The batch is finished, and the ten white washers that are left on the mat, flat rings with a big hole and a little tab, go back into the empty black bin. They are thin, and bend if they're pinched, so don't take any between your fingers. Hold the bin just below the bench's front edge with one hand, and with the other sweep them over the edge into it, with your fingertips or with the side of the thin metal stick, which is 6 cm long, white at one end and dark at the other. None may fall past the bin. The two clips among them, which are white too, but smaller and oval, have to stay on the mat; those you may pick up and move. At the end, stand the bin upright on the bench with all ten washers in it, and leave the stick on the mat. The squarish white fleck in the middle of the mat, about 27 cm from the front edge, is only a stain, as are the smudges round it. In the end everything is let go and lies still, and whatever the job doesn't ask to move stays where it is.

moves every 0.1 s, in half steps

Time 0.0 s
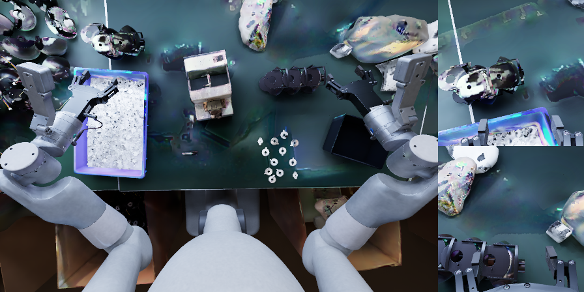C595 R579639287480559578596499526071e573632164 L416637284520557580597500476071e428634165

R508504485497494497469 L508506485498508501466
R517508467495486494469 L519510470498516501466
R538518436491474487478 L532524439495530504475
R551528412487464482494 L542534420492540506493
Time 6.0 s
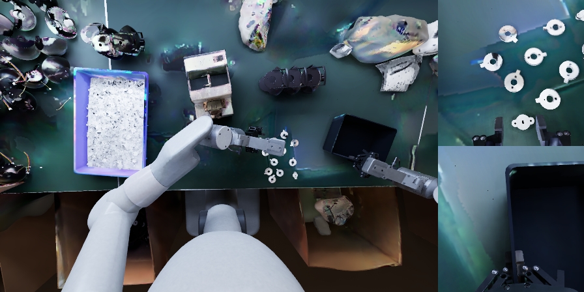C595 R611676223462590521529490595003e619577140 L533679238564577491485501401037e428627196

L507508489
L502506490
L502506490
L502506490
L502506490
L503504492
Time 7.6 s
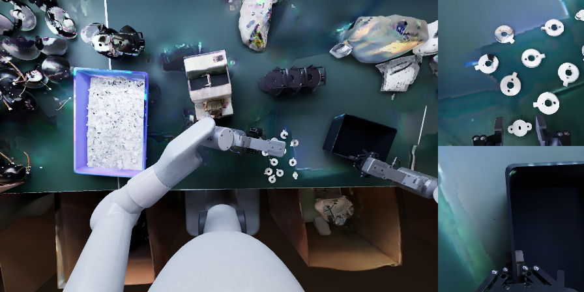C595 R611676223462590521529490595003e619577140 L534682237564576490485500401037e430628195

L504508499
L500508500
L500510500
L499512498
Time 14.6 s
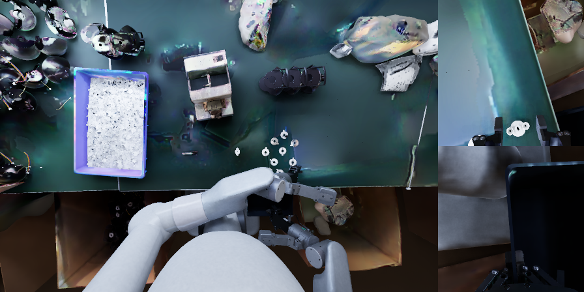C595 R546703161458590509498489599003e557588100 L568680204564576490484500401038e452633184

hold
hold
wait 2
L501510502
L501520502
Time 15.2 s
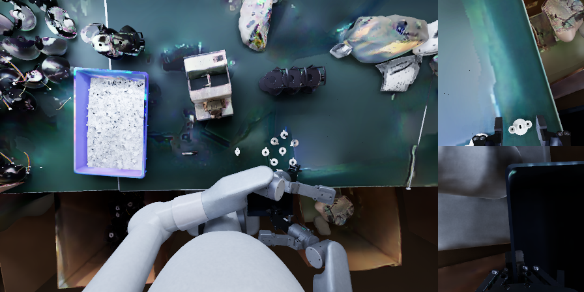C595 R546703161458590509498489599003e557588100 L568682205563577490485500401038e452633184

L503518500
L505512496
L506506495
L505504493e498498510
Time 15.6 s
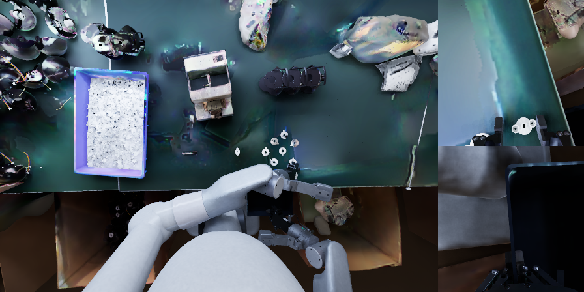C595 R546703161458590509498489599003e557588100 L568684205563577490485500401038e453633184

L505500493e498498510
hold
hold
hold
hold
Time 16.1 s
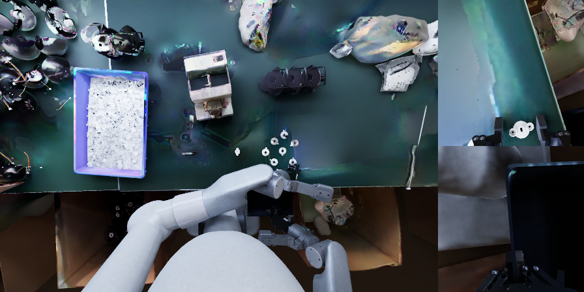C595 R546703161458590509498489599003e557588100 L569684205564576490485500401038e452632185

L499502498501500502463
L499502498500500500463
L502500499500500500474
L502500499500500500475
L491478502500500500475
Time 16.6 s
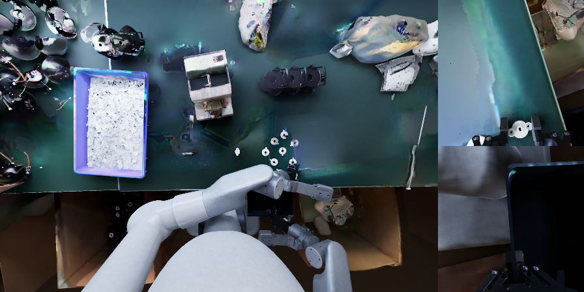C595 R546703161458590509498489599003e557588100 L568684205563577490485500401026e451632186

L481456503500500500475e477496522
L439466515e436498520
L399488526
L377504529
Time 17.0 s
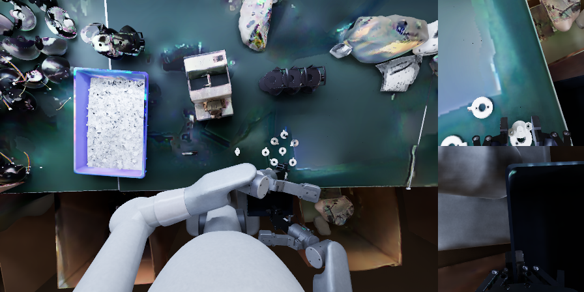C595 R546703161458590509498489599003e557588100 L554679207563577490484500401026e438632188

L380498529
L380498529
L380500529
L379500527
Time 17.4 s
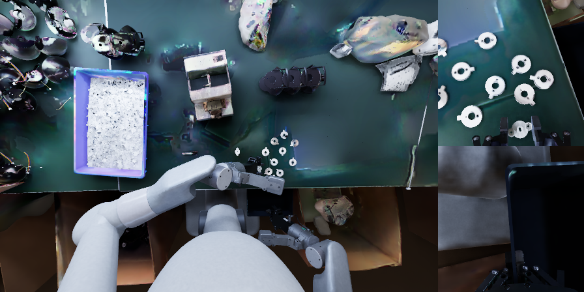C595 R546703161458590509498489599003e557588100 L530679213563577490484500401026e417627186

L379502524
L381502520
L380504516
L403512512e442468463
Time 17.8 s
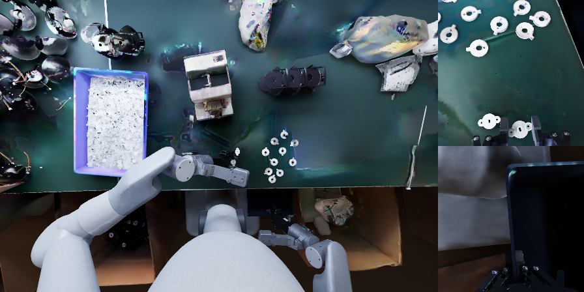C595 R546703161458590509498489599003e557588100 L507679219563577491484501401026e400620181

L426522508e464480467
L463528497
L486534493
L501522489
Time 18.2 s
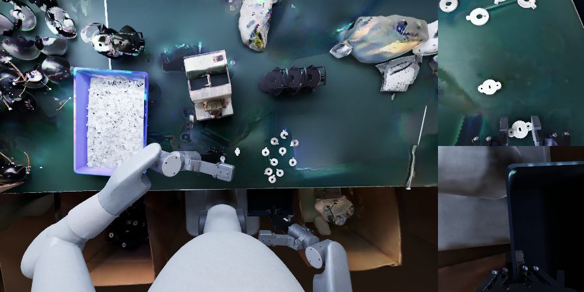C595 R546703161458590509498489599003e557588100 L499683220563577491485501401026e397617178

L504508489
L504502489
L504502489
L504502489
L504502489
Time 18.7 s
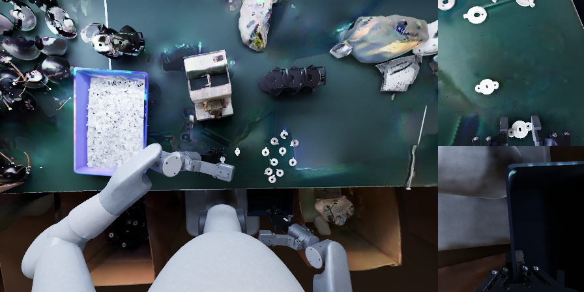C595 R546703161458590509498489599003e557588100 L499684220563577491485500401026e397618178

L505502493
L502500496
hold
hold
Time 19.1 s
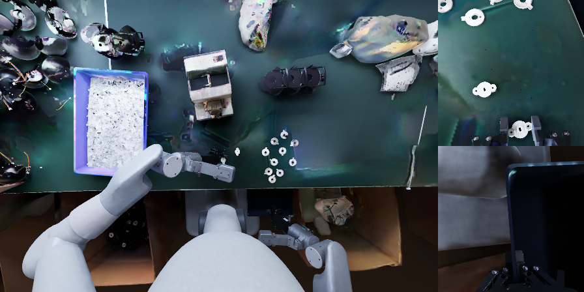C595 R546703161458590509498489599003e557588100 L500684219563577490485500401026e397618178

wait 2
L500500500500500500514
L500500500500500500506
hold
L500498500
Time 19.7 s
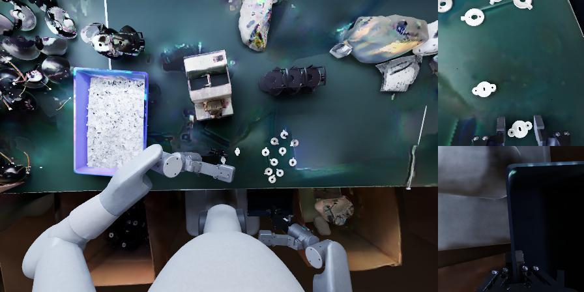C595 R546703161458590509498489599003e557588100 L500684219563577490485500401032e397617177

L491478502
L481458503500496500500
L439470515500484500500
L403494519500474500500
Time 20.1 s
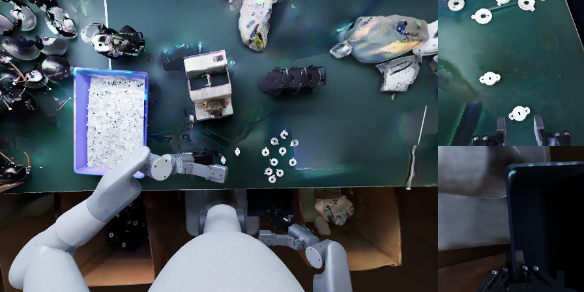C595 R546703161458590509498489599003e557588100 L492678221565576495492500400032e391613174

L379508519500470503500
L380506516500470503500
L394506514500474503500
L410506511500478503500e472450461
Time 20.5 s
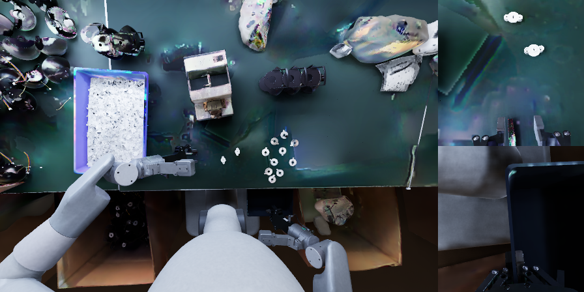C595 R546703161458590509498489599003e557588100 L471679224564576508511501401032e381600164

L441504508498486501500e485472473
L466504503498492501500
L486502502
L494502502
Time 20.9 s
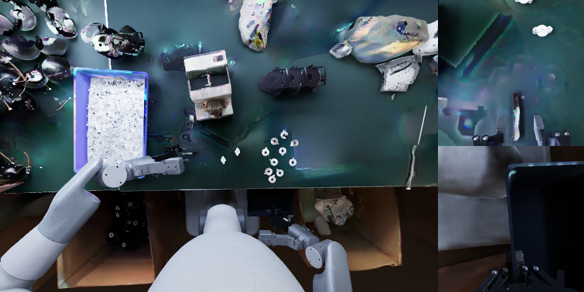C595 R546703161458590509498489599003e557588100 L465680225563577510516500401032e379597161

hold
hold
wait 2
L517512504502500499484
L535524507502500499484
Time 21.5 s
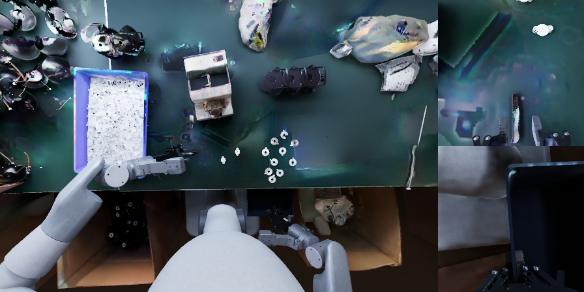C595 R546703161458590509498489599003e557588100 L466682224563577510516500401023e380598161

L529522507500500500489
L511512509
L499506508
L500508506
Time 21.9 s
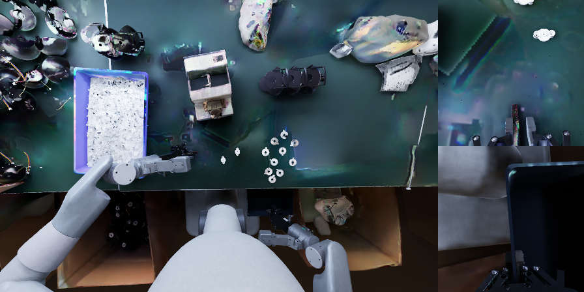C595 R546703161458590509498489599003e557588100 L469684225563577510516499401014e382602161

L500506506
L500506506
L497502503
L497500503
L497500503
L497502503
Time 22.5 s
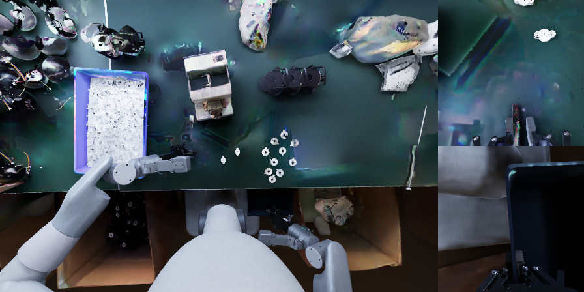C595 R546703161458590509498489599003e557588100 L469684225564577510516500401015e382602161

L497502503
L497502503
L497502503
L497494503
L497486505
L498492507
L502502506
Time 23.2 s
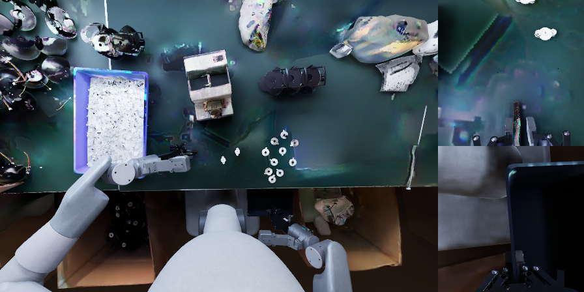C595 R546703161458590509498489599003e557588100 L468684225563577510517500401015e382601161

L502504506
L504502505
L504498505
L505496503
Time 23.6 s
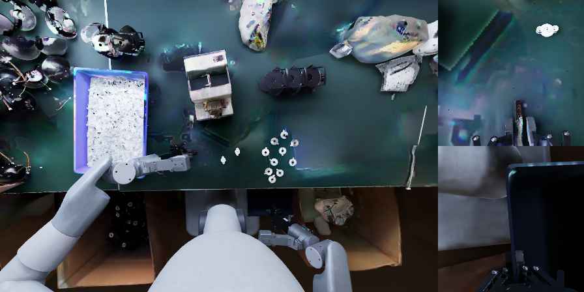C595 R546703161458590509498489599003e557588100 L468685225562577510517499401015e382602161

L505496503
L505496503
L504494505
L504494505
L504496505
L503498503
hold
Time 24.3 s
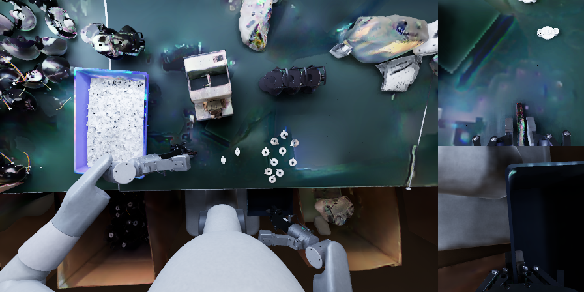C595 R546703161458590509498489599003e557588100 L468684226563577510516500401015e382602161

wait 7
L500502500
hold
hold
hold
hold
hold
L500502500
hold
hold
hold
hold
hold
L500500500500500500485
L500498500500500500485
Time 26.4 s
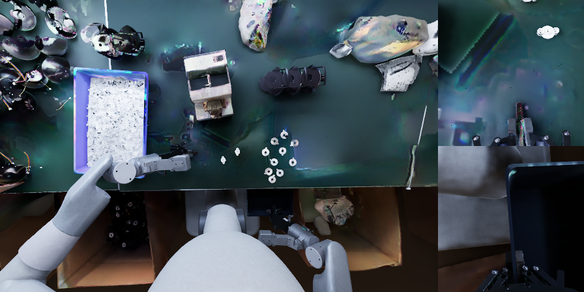C595 R546703161458590509498489599003e557588100 L468685226563577510516500401009e382602162

L500498500500500500492
L500500500500500500493
L500500500500500500493
hold
L510474502
L521448506500502500493
L565454518502512499493
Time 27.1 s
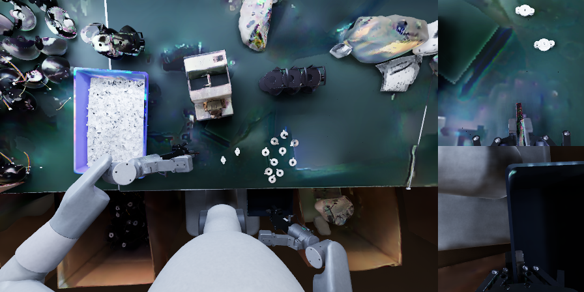C595 R546703161458590509498489599003e557588100 L472679226563577509514500401008e384603164

L606474528502520499493
L634480533500524497493
L633480536502524499493
L635482538502522499493
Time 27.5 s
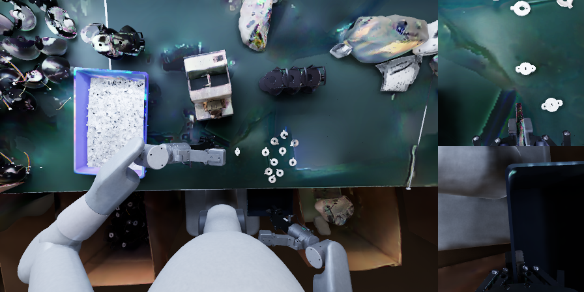C595 R546703161458590509498489599003e557588100 L496676232564577498498499400008e397617179

L633482536502522499493e602550592
L610484530502518499493e589532577
L589486521500514497493
L551496514500510500493
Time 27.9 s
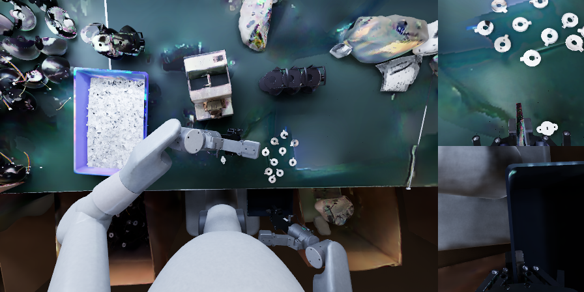C595 R546703161458590509498489599003e557588100 L516673237564577491486500401008e412623193

L531496508
L511500504
L504500499
hold
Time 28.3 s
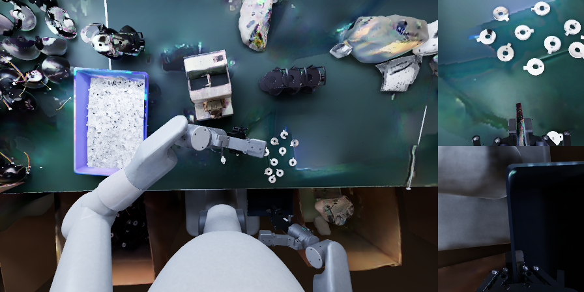C595 R546703161458590509498489599003e557588100 L519673238564577491485500401008e416623196

hold
R497500500 L519506507500502500493
R494500500 L539510514
R493500498e537490500 L572512528500506500493
R493500501e547486499 L592518540500508500493
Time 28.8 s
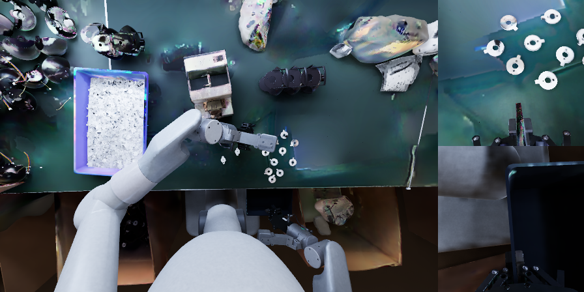C595 R545704161458590509499489599003e559587100 L529676242563577489483500402008e425623201

R493500495 L608518547500508500493
R492500499 L611520547500508500493
R493500501e523494502 L607518545502508499493
R496498501e528494502 L599520542500508500493
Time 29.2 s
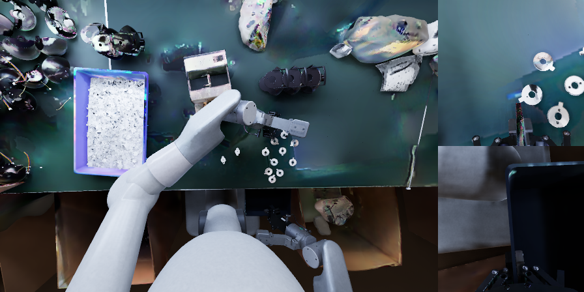C595 R544704161458590509498489599003e564586100 L550680251563576485477500403008e446620211

R496498498 L561528522e574464531
R496500501 L526532506e534480515
L500528503
Re510498502 L502508499
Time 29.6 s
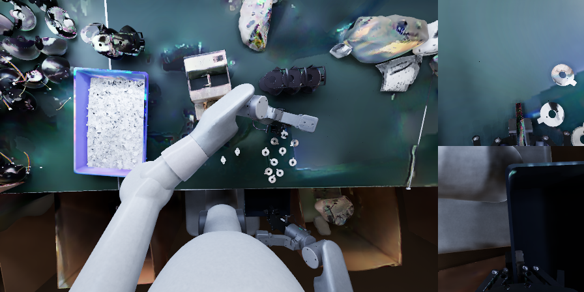C595 R543704161458590509498489599003e566585100 L556684253562577484476499403008e455616215

Re510498502 L502504499
hold
hold
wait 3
L500504497500500500514
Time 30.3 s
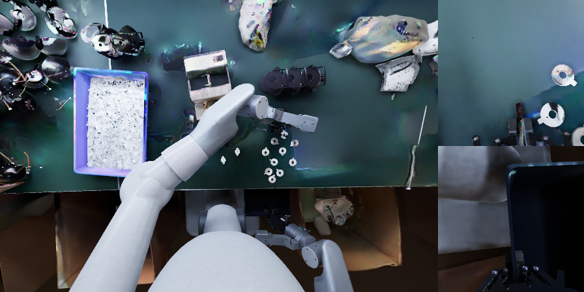C595 R543704161458590509498489599003e566585101 L556684253562577484475500403009e456615215

L500506497
L500506497
L500508497500500500493
L499508498500500500491
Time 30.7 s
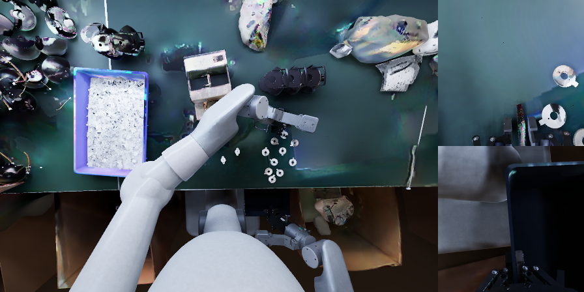C595 R543704161458590509498489599003e567585101 L556685253563576484475500403016e456615215

L497506497500500500493e494496505
L499506496e494496505
L493506501
L494504502
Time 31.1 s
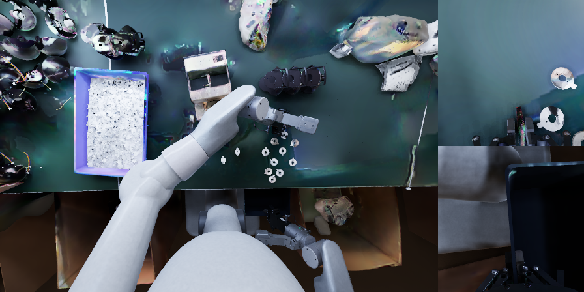C595 R543704161458590509498489599003e567585101 L557685252563576484475500403011e456615215

L494504502
L494504502
L494504502
L496504501500498503489
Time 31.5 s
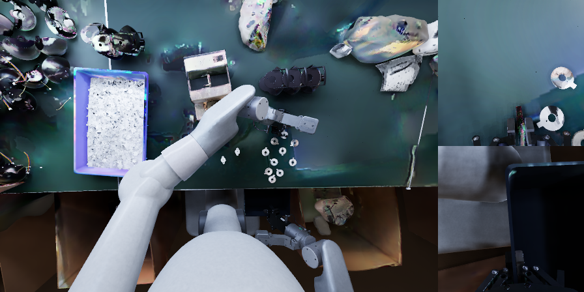C595 R543704161458590509498489599003e567585101 L557685252563576484475500403010e455615215

L496502501500498503489
L496502501500500500493
L497502503500500500493
L500502500498500501493
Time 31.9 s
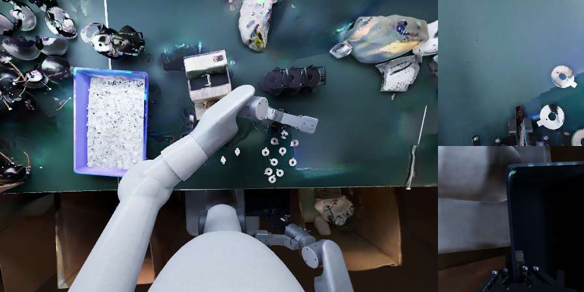C595 R543704161458590509498489599003e567585101 L556685252563576484475500403008e455615215

L503502500
L503504492e494494508
L504504486e488498505
L496504474
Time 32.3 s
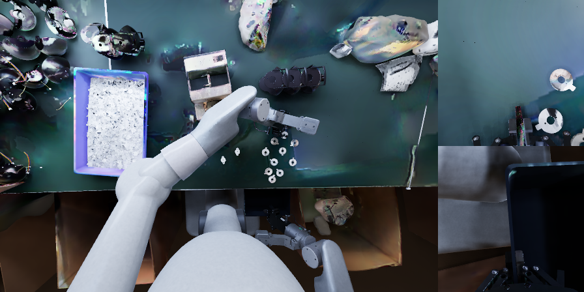C595 R543704161458590509498489599003e567585101 L557685251562577484475500403008e454614216

L493504461
L495504439
L496504425
L495504420
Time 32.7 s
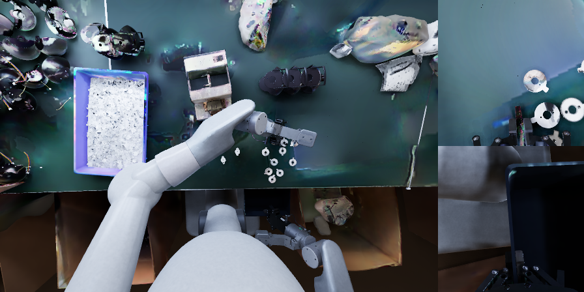C595 R543704161458590509498489599003e567585101 L555685242562577485476501403008e448618213

L494506419
L494504419
L494504419e467520473
L494504419e469518473
